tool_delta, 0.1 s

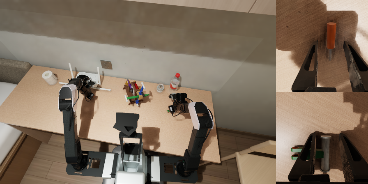R 281 974 513, -9 87 48, 96 -5 28, 31. L -357 971 592, 12 98 15, 82 -1 -57, 35. Camera 989, 1 83 56, 100 -2 0

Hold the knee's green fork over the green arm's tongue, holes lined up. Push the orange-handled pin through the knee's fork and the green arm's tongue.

R500499503500501500499 L500500505499500500499
